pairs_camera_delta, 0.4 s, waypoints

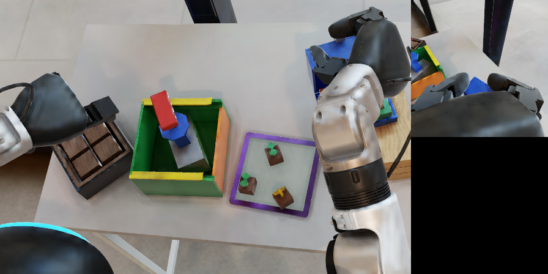R 155 -121 764, -54 -30 79, 65 -74 17, 25, tips -20 71 129, -21 101 123, -51 43 53. L -185 -5 838, 4 26 96, 93 -36 6, 98, tips 23 19 125, 25 129 125, 47 33 51. Camera 854, -23 -41 -88

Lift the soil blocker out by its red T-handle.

R: position x=-67 y=+22 z=+7 rotation rx=-5.9 ry=-1.7 rz=-18.5 grip=+53 thumb thumb_x=-2 thumb_y=-22 thumb_z=+3 index index_x=-5 index_y=+16 index_z=+3
